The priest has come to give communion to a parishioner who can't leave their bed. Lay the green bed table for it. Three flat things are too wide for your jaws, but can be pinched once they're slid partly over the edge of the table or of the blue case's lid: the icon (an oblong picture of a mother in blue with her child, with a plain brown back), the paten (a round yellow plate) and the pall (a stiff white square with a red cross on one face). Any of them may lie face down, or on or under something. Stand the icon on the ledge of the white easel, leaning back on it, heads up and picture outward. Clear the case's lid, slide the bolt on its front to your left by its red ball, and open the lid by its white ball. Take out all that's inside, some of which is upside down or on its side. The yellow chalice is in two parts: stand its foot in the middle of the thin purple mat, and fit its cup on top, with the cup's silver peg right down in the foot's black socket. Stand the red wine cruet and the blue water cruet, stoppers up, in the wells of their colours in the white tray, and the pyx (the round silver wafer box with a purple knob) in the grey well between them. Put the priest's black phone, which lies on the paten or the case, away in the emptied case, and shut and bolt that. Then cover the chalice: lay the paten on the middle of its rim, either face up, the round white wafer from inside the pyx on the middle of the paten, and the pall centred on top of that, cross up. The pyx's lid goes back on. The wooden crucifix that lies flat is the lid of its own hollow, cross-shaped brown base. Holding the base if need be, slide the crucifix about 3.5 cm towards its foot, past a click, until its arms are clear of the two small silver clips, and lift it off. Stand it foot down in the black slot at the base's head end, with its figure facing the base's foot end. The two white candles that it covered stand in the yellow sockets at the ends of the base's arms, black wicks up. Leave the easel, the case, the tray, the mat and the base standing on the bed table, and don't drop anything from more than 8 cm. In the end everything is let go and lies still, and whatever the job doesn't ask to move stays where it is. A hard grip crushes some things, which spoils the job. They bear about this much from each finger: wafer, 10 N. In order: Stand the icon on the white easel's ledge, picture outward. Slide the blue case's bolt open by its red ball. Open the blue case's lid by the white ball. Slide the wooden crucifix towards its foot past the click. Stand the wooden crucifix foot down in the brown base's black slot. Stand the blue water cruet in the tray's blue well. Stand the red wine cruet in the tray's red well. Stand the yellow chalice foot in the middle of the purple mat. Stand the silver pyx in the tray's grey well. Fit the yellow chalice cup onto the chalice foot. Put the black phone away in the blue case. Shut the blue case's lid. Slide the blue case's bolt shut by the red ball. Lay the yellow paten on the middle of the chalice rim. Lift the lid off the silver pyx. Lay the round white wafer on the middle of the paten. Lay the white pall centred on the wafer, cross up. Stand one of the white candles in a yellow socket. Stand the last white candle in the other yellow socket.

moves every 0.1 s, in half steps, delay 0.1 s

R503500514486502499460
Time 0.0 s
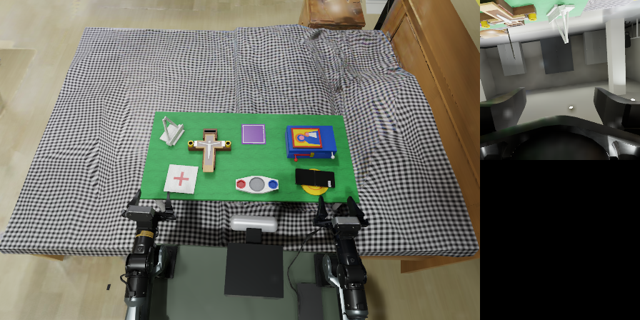C562 R582715332500510599400497500086 L435720337499515599401487501086

R505500528470502501460
R508490543462504500460
R509466555466504499460
R515462569468504501461
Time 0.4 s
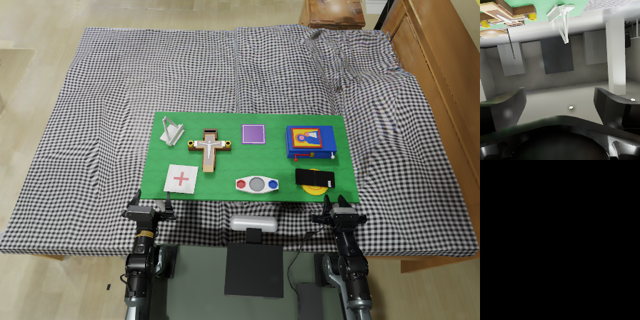C562 R583720336500530595400497501031 L435720337499515599401487501086

R518468579468506499478
R519472587470504501500
R519476593474504501500
R515476575484502502500
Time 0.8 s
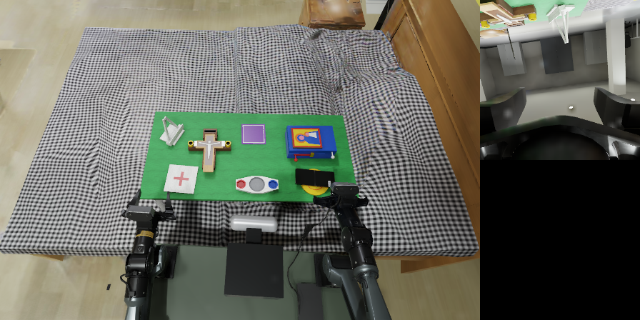C562 R584719347502551586400498504000 L435720337499515599401487501086

R515476575486502501500
R518480579486502501500
R518478583488502501500
R519480587490502501500
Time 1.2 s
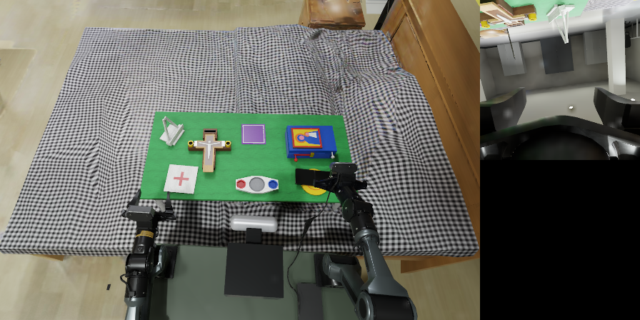C562 R586722359502563578400498504000 L435720337499515599401487501086

R519482589492502501500
R519480587492502501500
R519480587494500501500
R519480587496500498500
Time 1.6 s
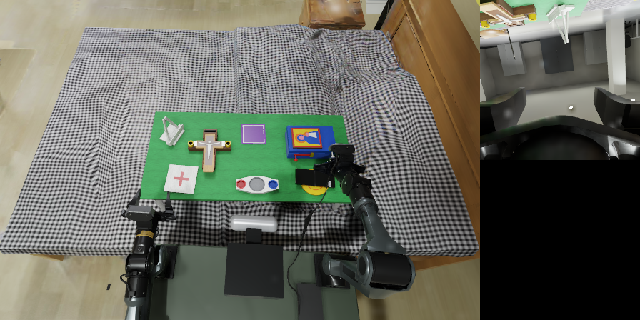C562 R588725372502571571400498505000 L435720337499515599401487501086

R518478585498500498500
R519476587500500500500
R521476586500500500500
R520474584
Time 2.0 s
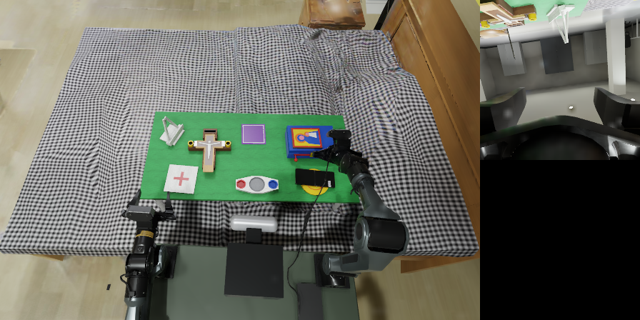C562 R591730386502576566400498504000 L435720337499515599401487501086

R520472582504500500500
R520470582504500500500
R520466578
R515454555508498499500
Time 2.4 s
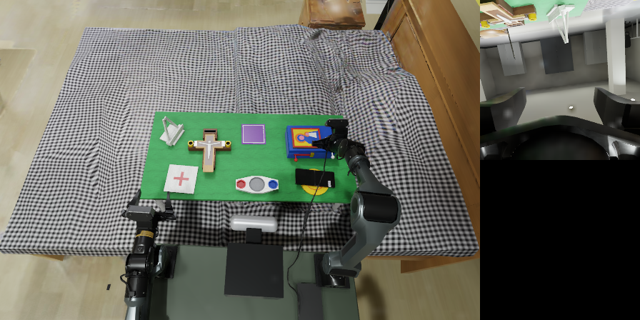C562 R593737399501579562400498504000 L435720337499515599401487501086

R514448545510498499500
R514444541510498499500
R512442541512500499500
R510438537512502499500
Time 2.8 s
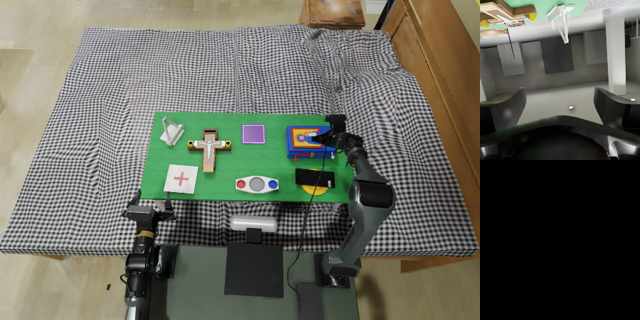C562 R594742406501580560400499503000 L435720337499515599401487501086

R509434531512502501500
R509428527514500501500
R509426525514500499500
R508426523514500499500
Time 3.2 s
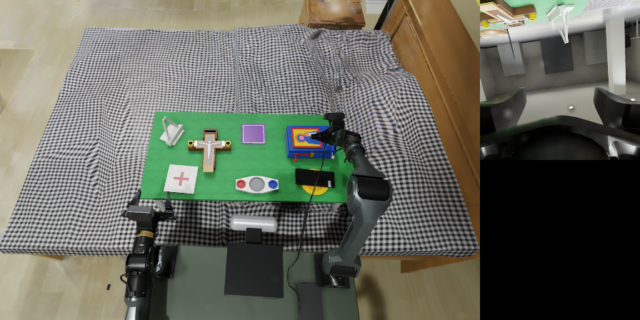C562 R595744410501581559400499503000 L435720337499515599401487501086

R509424525514500499500
R508422523514500499500
R508418519514500499500
R507414513514500499500
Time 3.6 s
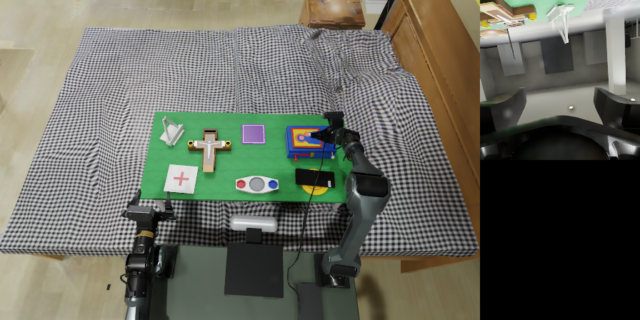C562 R595746412501581559400499503000 L435720337499515599401487501086

R507412509514500499500
R507412509514500499500
R507412509514500499500
R507412509514500499500
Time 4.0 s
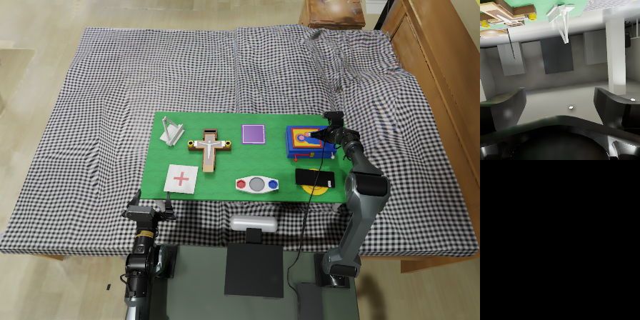C562 R595746413500581559400499503000 L435720337499515599401487501086

R507420507514502499500
R505438506512502499500
R502466502506502499500
R502488500
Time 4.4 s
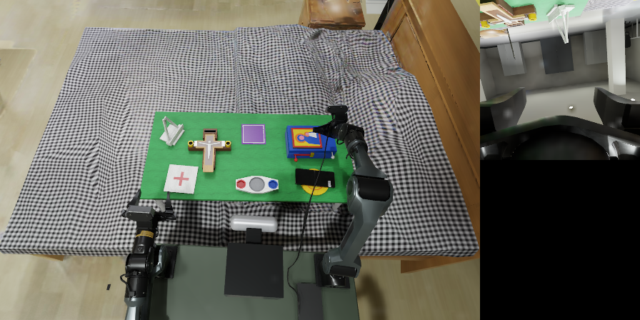C562 R596737414501577563400499503000 L435720337499515599401487501086

hold
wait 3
R500518504
R503538506
R505556508
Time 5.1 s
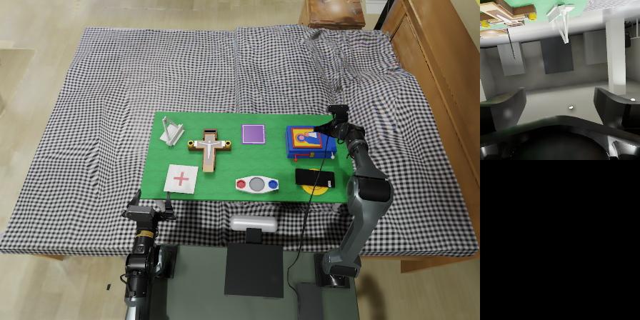C562 R596736414501577563400499503000 L435720337499515599401487501086

R505568506
R502558504
R502548502
R500540502
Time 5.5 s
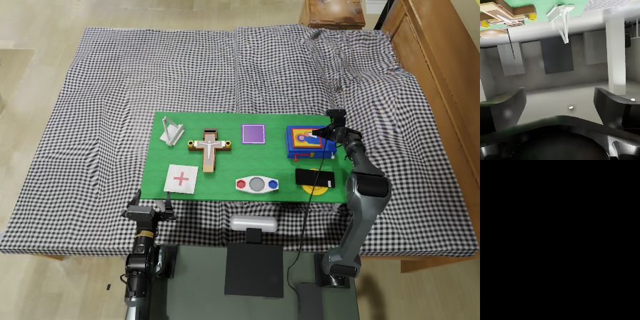C562 R597744415501577563400499503000 L435720337499515599401487501086

R502538502
R502534500
R500530498
R500530498
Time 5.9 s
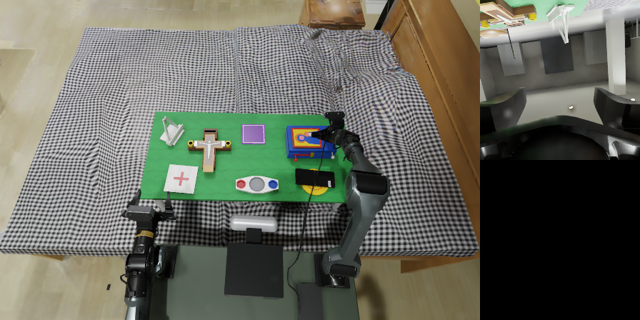C562 R597748416501577564400499503000 L435720337499515599401487501086

R500530498
R500532498
R500530496
R500522496
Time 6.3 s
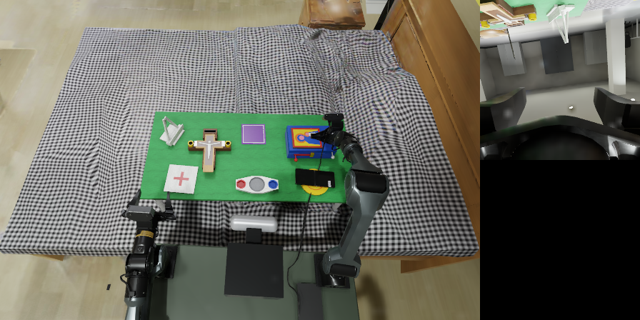C562 R597750416501577564400499503000 L435720337499515599401487501086

R500518496
R500514496
R500514496
R500514496
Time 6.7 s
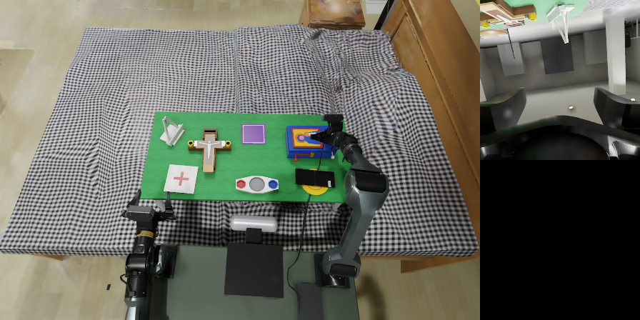C562 R597751416501577564400499503000 L435720337499515599401487501086

R500514496
R500512496
R500508496
hold
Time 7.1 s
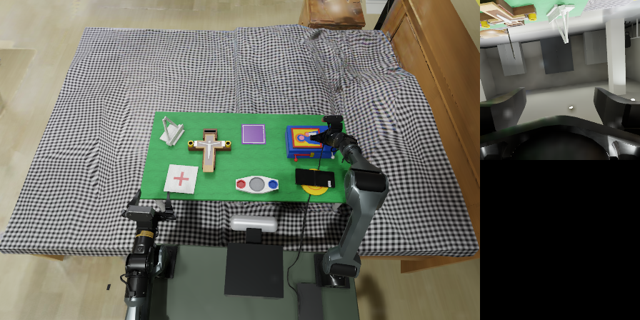C562 R597753415501577563400499503000 L435720337499515599401487501086

hold
hold
R500502500
hold
hold
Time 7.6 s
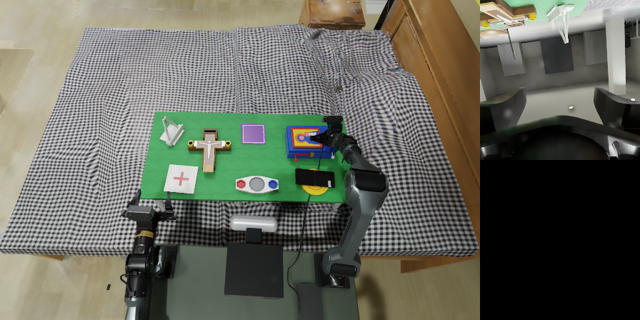C562 R597753415501577564400499503000 L435720337499515599401487501086

hold
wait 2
R488498501
R478494500
R466494501
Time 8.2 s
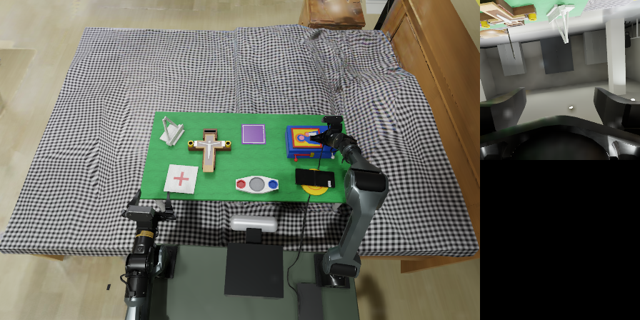C562 R597753415501577563400499504000 L435720337499515599401487501086

R460494502
R454494501
R454494501
R454494501
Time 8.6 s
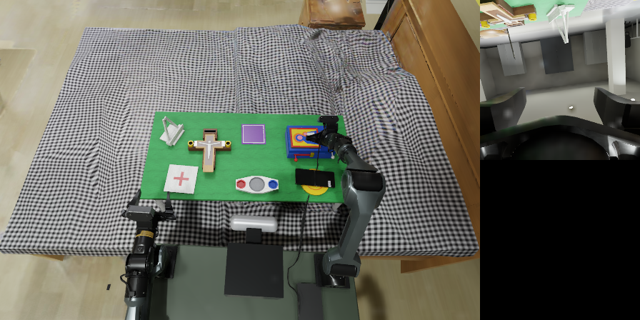C562 R592753415502578563400499505000 L435720337499515599401487501086

R454494501
R456494500
R460494498
R466494499
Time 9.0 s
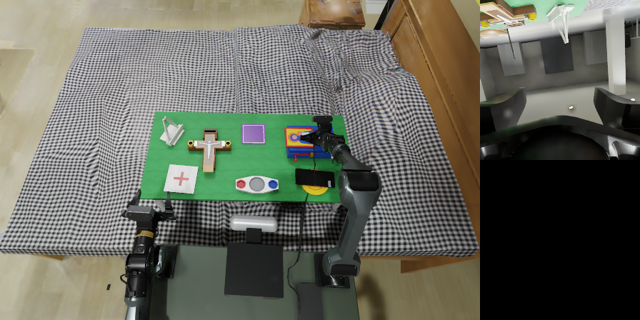C562 R587753415503578563400499505000 L435720337499515599401487501086

R474494499
R476494500
R476494500
R474494499
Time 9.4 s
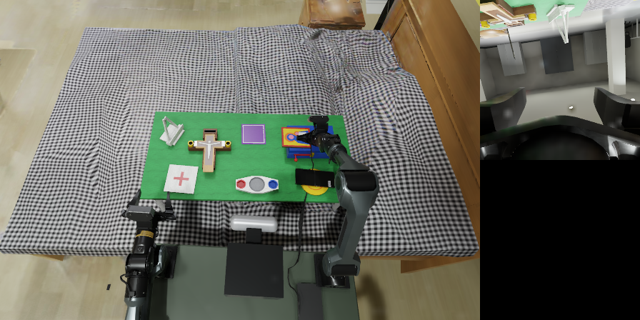C562 R584753415503578563400499505000 L435720337499515599401487501086

R474494499
R478494500
R484494500
R488494499
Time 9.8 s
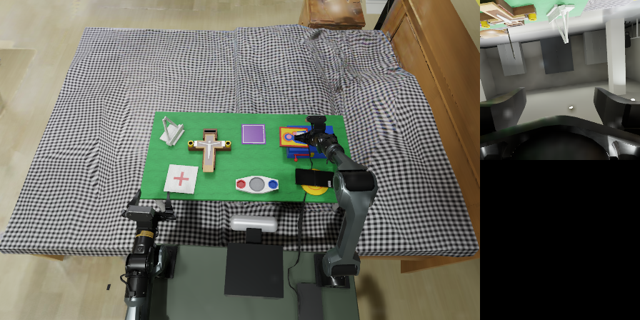C562 R581753415503577563400499505000 L435720337499515599401487501086

R492494499
R492494499
R492494499
R492494499
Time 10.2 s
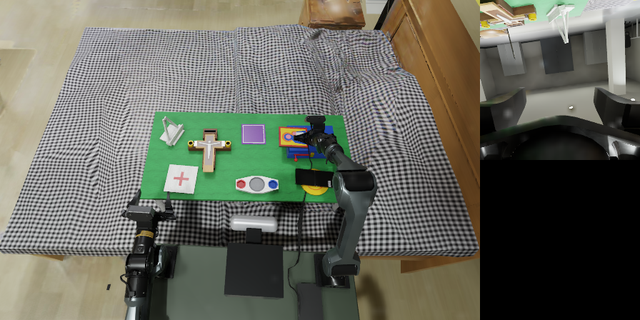C562 R581753415503577563400499505000 L435720337499515599401487501086

R496494498
R498496498
hold
hold
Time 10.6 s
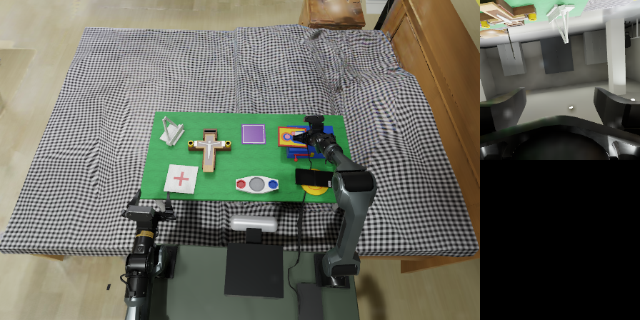C562 R580753415502577563400500504000 L435720337499515599401487501086

hold
hold
R512480501 L519488510493510491460
R520460500 L540478522486520481460
R530448477500502502500 L555468531482524476460
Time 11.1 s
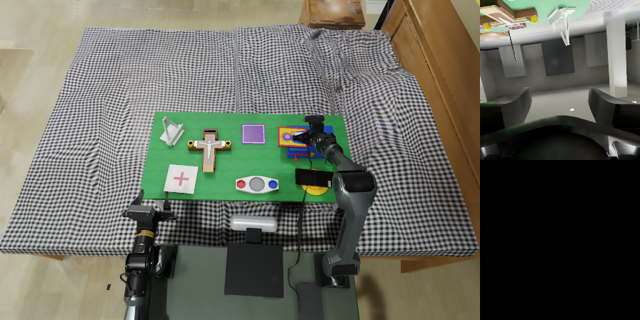C562 R580752414502578563400500503000 L436721337502519598401488504063

R538442458500506502500 L562456536485524471479
R536454454500506502500 L553458533489520475492
R534474440496508502500 L553466533489516475500
R535486430494510503500 L556470535489516475500
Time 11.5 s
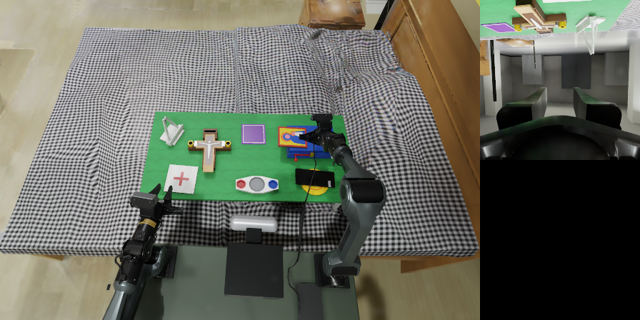C562 R584742408503577563400500505000 L445719341517529594402501517033

R537490422494510503500 L562470536487516475500
R537490422494512503500 L566470540487514473500
R537490422492514503500 L571470543485512473500
R537492422492514503500 L573472545485512471500
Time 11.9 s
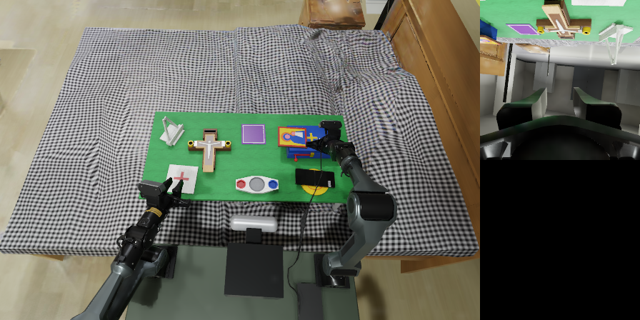C562 R589738396505579562400499510000 L455717346529536589404514525033

R538496420490514501500 L577474547485510471500
R538498420490514501500 L579478548487508471500
R538500418488514501500 L581478550487506469500
R538502418488514501500 L581478550487504469500
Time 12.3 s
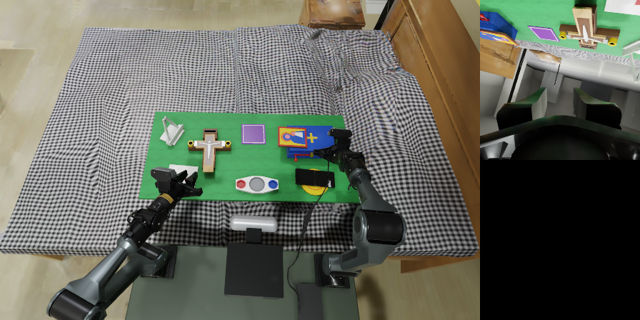C562 R594733383509580559401499517000 L467717353538542582408529528033

R538504420488514503500 L583478550487504469500
R536506420486514503500 L583478550489504469500
R527512445488510503500 L560476534496504476500
R523514444488508503500 L560474534498504476500
